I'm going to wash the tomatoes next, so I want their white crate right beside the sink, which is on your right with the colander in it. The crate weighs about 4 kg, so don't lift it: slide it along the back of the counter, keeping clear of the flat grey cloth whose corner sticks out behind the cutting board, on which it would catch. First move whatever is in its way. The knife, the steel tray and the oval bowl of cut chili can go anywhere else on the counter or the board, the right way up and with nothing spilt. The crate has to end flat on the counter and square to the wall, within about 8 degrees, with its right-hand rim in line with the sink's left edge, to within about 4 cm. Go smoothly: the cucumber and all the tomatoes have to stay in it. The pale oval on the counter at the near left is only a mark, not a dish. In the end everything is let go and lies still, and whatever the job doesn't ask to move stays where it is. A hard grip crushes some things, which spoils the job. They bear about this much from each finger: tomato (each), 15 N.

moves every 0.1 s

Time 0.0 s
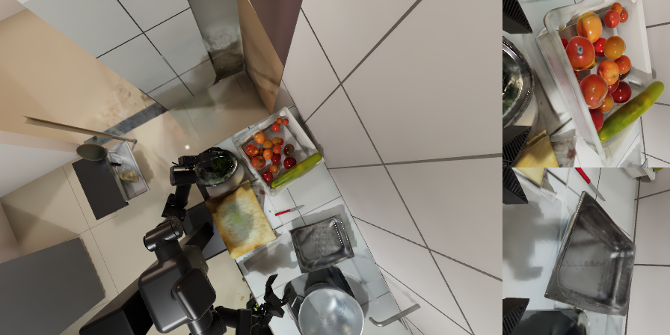C586 R543800109560559554566502425103e430787065 L459800282581559505508498400103e385793204

R499501511500501500460
R498502522500503500460
R495502543501504499460
R494502556501504499469
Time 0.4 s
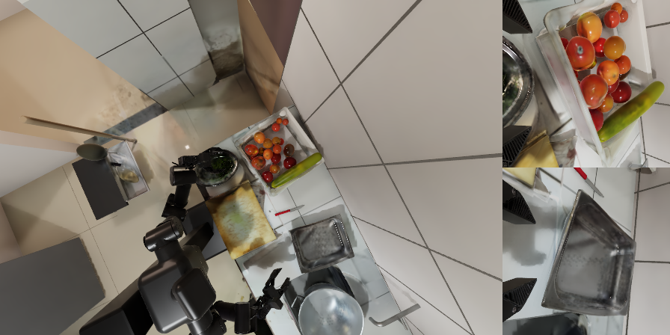C586 R543802118564560549560500420062e430789071 L459800282581559505508498400103e385793204

R492502566502504499484e506508528
R493502568502504499492e506508532
R491503567501504500500
R492503567501505500500
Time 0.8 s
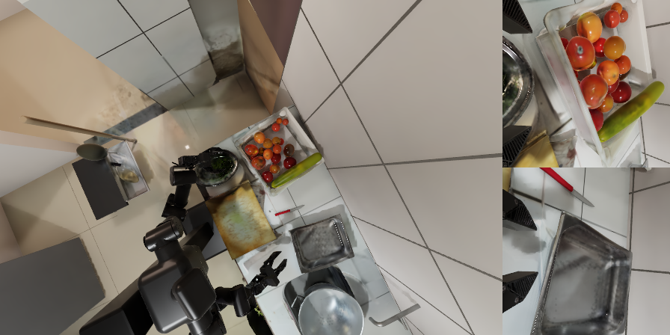C586 R541804143569559543553500415051e433792083 L459800282581559505508498400103e385793204

R495504567501505500500
R500508561500506499500
R504510561500506499500
R505513560500506501500
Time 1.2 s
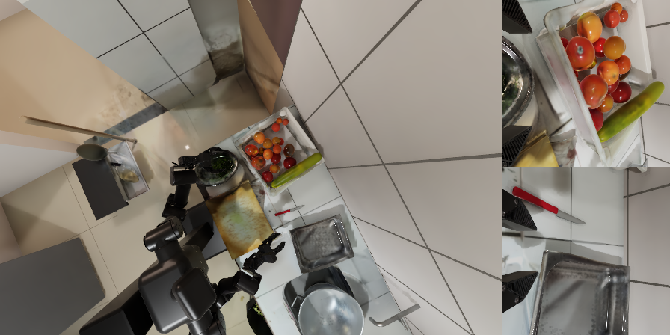C586 R541808167573559535543500410051e443793091 L459800282581559505508498400103e385793204

R510514557500507501500
R512515555499507501500
R513517553498506501500
R516516552499506501500
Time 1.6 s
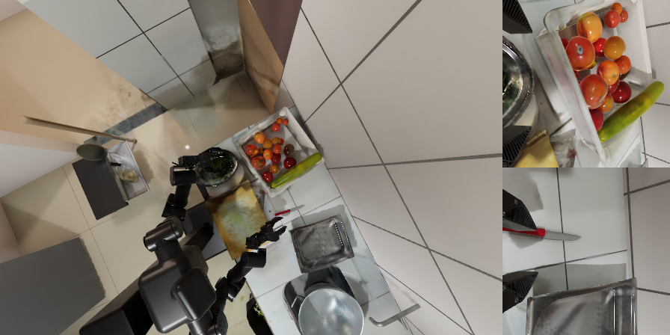C586 R546816188575561526533501405050e458792100 L459800282581559505508498400103e385793204

R513512540499505501500
R510507529499503500500e533488516
R506502515
R504499504
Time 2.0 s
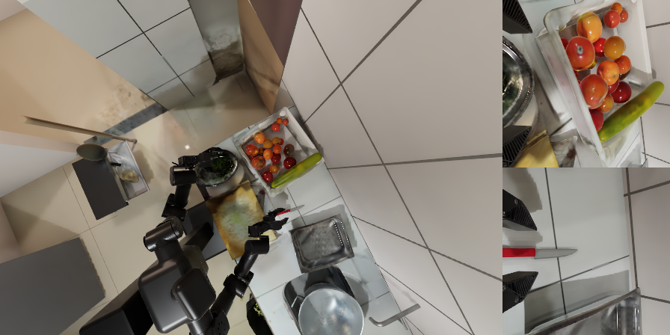C586 R549819198575562523529500404050e469788106 L459800282581559505508498400103e385793204

hold
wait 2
R503507501
R505514502
R506519501
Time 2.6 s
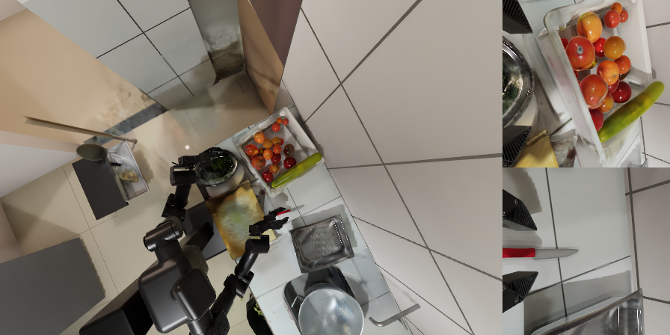C586 R551822199575562523529501404050e470788106 L459800282581559505508498400103e385793204

R506520502e515496495
R505518501e518495494
R507514500
R504513502
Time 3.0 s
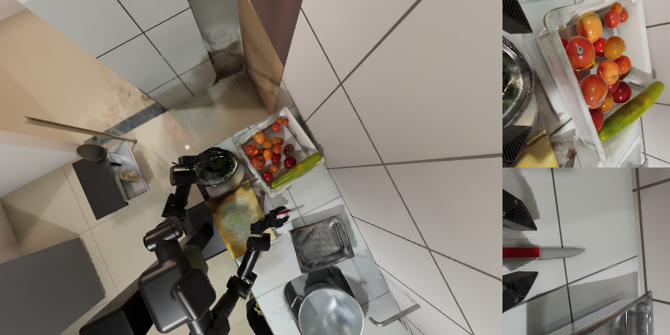C586 R553829199575562523529500404050e474787104 L459800282581559505508498400103e385793204

R503513501
R501507501e510496499
Re510496498
R503498500
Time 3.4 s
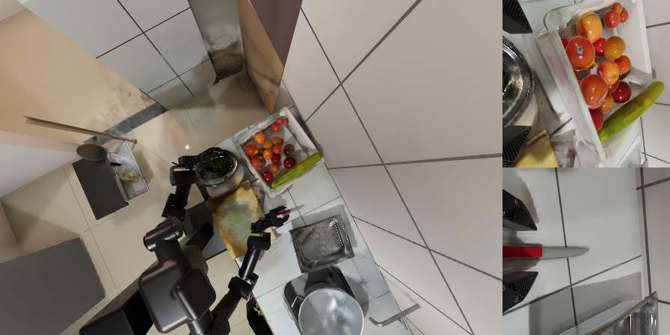C586 R553832199575562523529500404050e476786104 L459800282581559505508498400103e385793204

R500499501
hold
hold
R500500500500500500460
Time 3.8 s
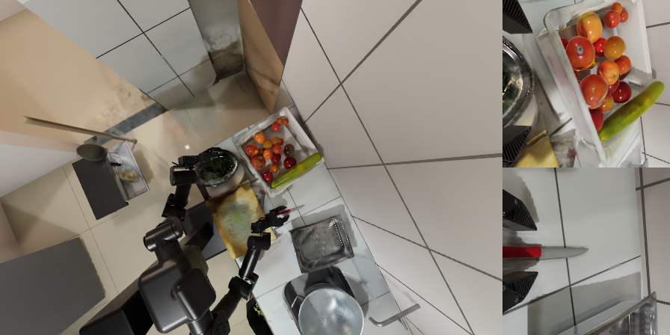C586 R553831199575562523529500404050e476786104 L459800282581559505508498400103e385793204

R500499500500500500460
R500499500500500500460
R500498501500500500477e513494497
R500498500500500500486e516493496
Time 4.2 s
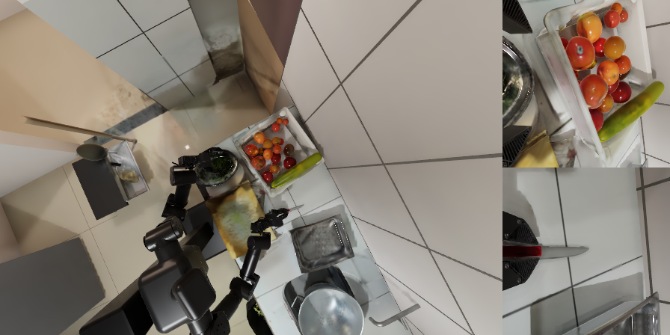C586 R553831200575562523528501404015e478785103 L459800282581559505508498400103e385793204

R503498499499500499486
R502498500499500499486
R501498500
R498493499e512495495
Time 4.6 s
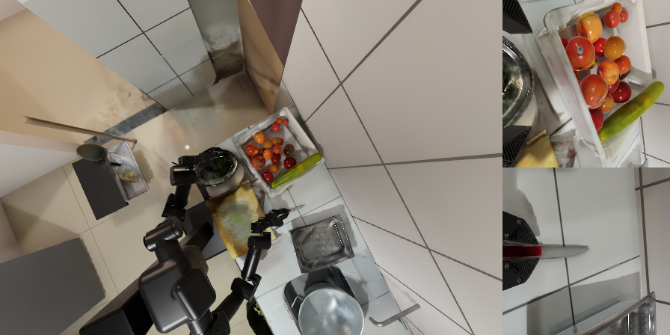C586 R553831199575562522528500404015e480784103 L459800282581559505508498400103e385793204

R497487498e514493493
R499477498
R497475498
R497476498
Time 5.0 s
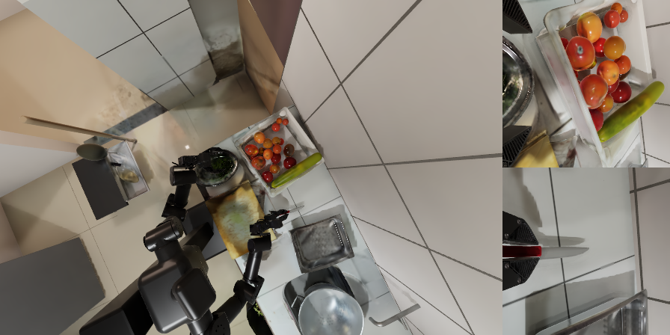C586 R551823198575562522529500404015e484783100 L459800282581559505508498400103e385793204

R498478498
R499487499
R501495499
R502499498
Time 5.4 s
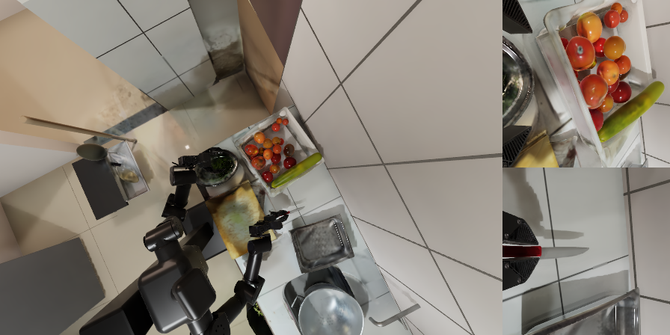C586 R550819198575562522529500404015e484782100 L459800282581559505508498400103e385793204

R501499499
hold
hold
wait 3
R493500495500499500490
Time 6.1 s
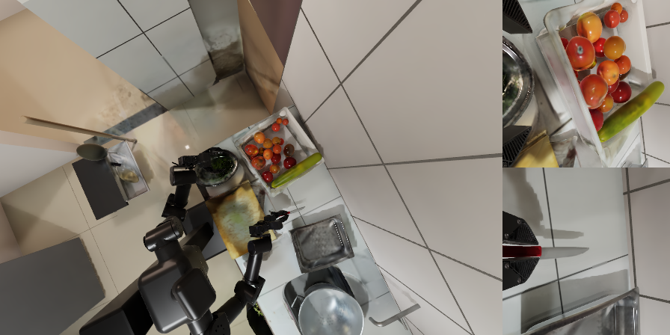C586 R551819198576562522529500404015e485782100 L459800282581559505508498400103e385793204

R485500491500497500490
R470503483500494501490
R460504477500492501490
R454505473499491500490
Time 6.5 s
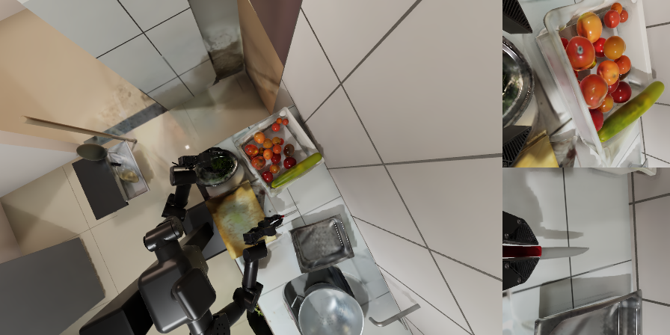C586 R539818191574561529537500407015e481784087 L459800282581559505508498400103e385793204

R451505472499491501490
R450504471500490501490e474506457
R450504471500490501490e471504457
R449506470499491502490
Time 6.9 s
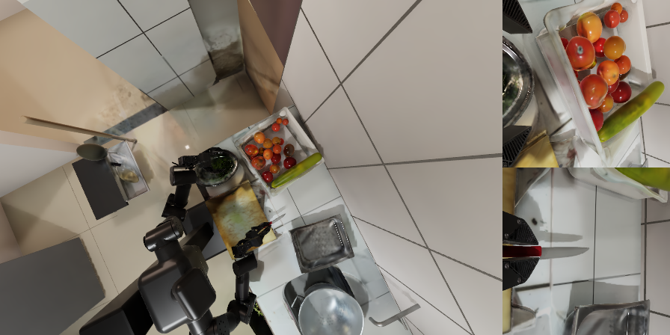C586 R520818180569561539549500413015e473785070 L459800282581559505508498400103e385793204

R451504470499491501490
R450503471500491501490
R449504471499491501490e477487458
R453509474499491501490e477487463
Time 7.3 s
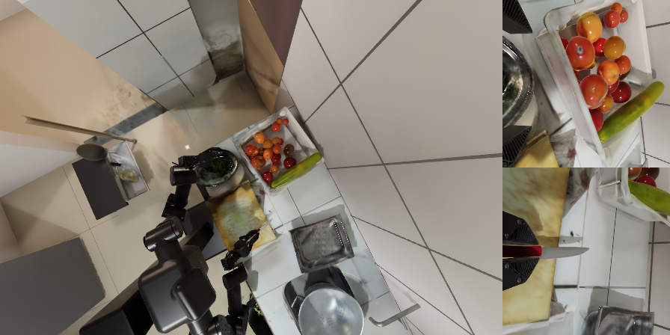C586 R501818170564560548560500420015e467780054 L459800282581559505508498400103e385793204

R457514476499492502490
R472520483499495502490
R484523491
R493521495
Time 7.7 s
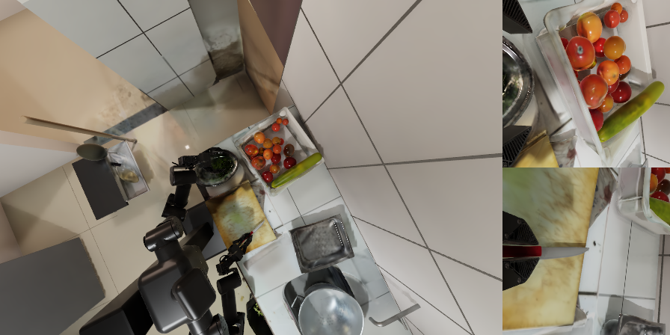C586 R492824165560561551565500424015e463776046 L459800282581559505508498400103e385793204

R496518497
R498511498
R498505499
R498502500
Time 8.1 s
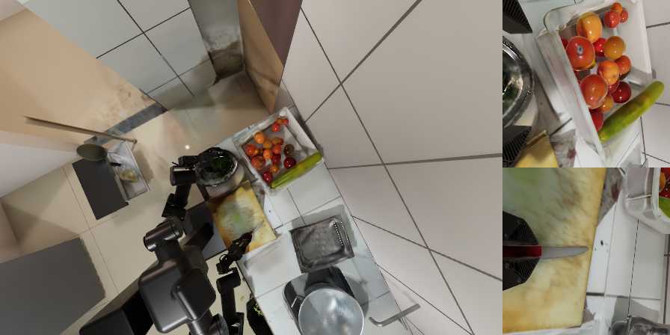C586 R491828164560562551565500424015e462776046 L459800282581559505508498400103e385793204

R498501500
R499501500
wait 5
R500501500500500500540
R500501500500500500540
R500501500500500500534
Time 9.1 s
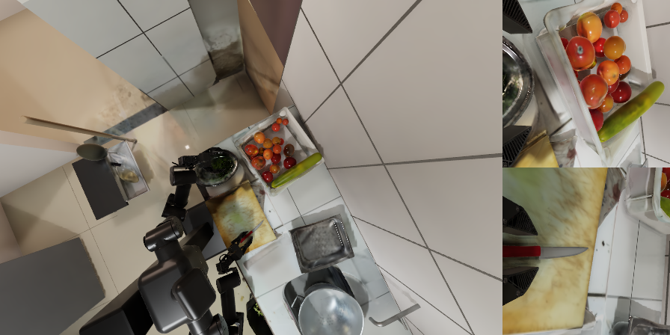C586 R491828164560562551565500424039e462777046 L459800282581559505508498400103e385793204

R500501500500500500516
R499490499500500500505
R498479498
R504466495499497498500
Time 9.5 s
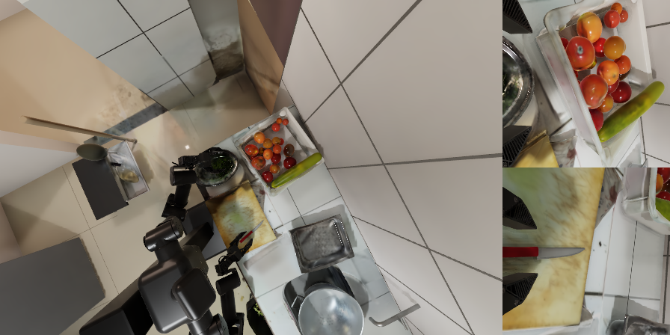C586 R490823163559563551565500424054e464775045 L459800282581559505508498400103e385793204

R510459492497495496500
R531464486493489492500
R546473482489483489500
R560477476487481485500e543445477
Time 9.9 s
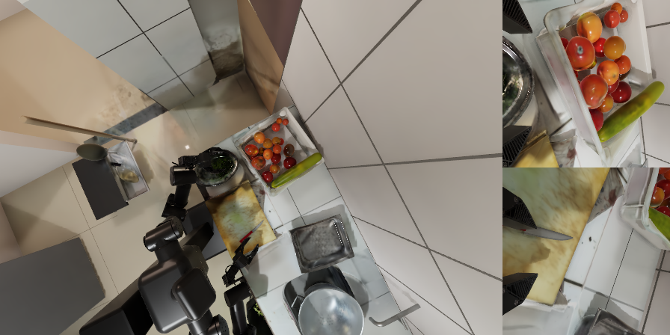C586 R501813157554565554578485440054e476762039 L459800282581559505508498400103e385793204

R562478476487480485500e534439477
R562483474487481485500
R562484474487481485500
R561490472486482487500
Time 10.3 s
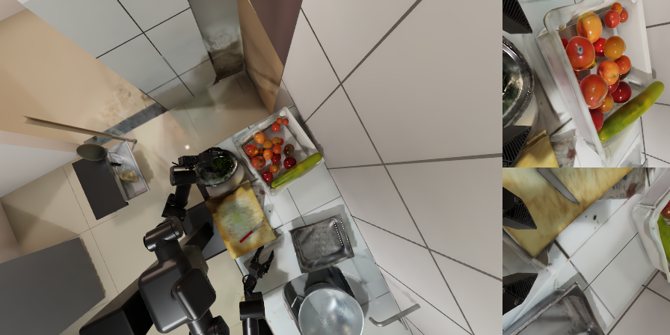C586 R523807147548566558588462471054e486739031 L459800282581559505508498400103e385793204

R562492472486482487500
R560496472487483487500
R558500472487484488500
R555505472487485490500
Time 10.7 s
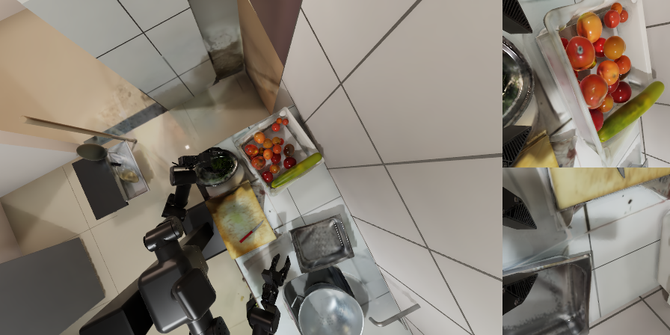C586 R545807137544569558583444504054e487727028 L459800282581559505508498400103e385793204

R554505473489486491500
R541505479492490493500
R530503485494493495500
R514501495498496498500
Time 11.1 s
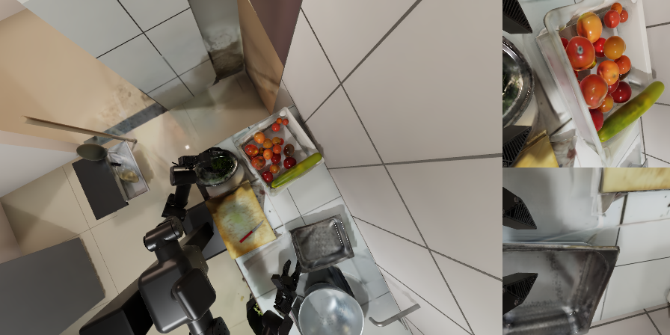C586 R560809129541572556576439522054e487728029 L459800282581559505508498400103e385793204

R506499498
hold
hold
hold
R502508504
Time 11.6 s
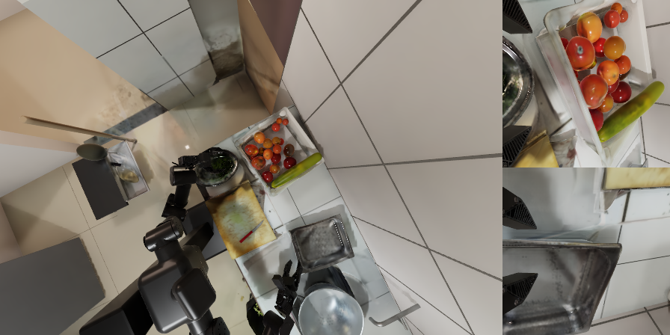C586 R561809129542571556576438522054e487729029 L459800282581559505508498400103e385793204

R505515509
R506522513
R508523514
R507521513
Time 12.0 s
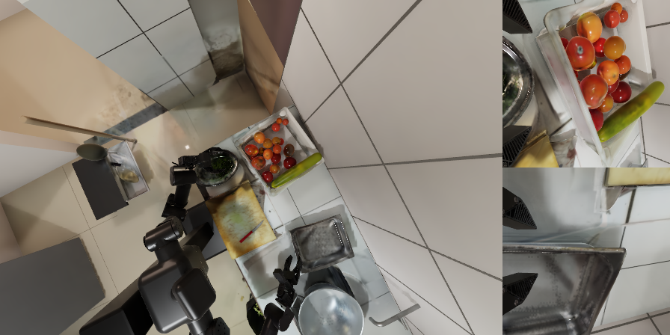C586 R563817134541571556576438523054e489739033 L459800282581559505508498400103e385793204

R508517512
R508513511
R508511511
R507510510
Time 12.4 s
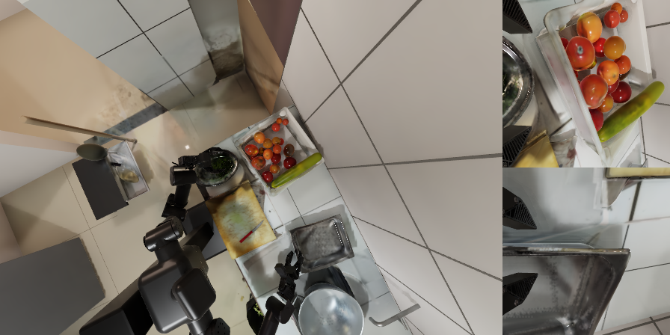C586 R566823138541571556576439522054e490747037 L459800282581559505508498400103e385793204

R507510509
R504505506
R502501503
hold
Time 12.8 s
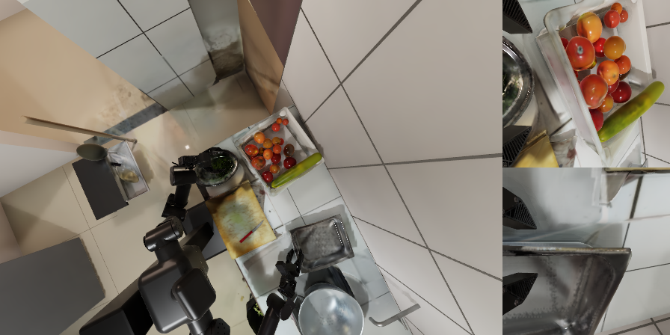C586 R567825140541571557576439522054e491749039 L459800282581559505508498400103e385793204

hold
hold
R501499500500501500460
R500499500500501500460
R499498501500500500460
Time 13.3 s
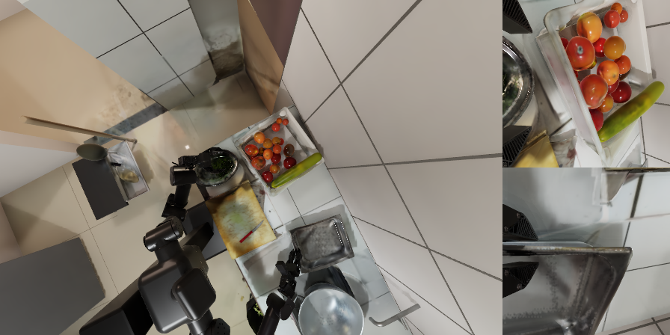C586 R567825140542571556576439522026e491750039 L459800282581559505508498400103e385793204

R500499500500500500473
R501498500500500500486
R501498500500500500491
R501497500500500500491
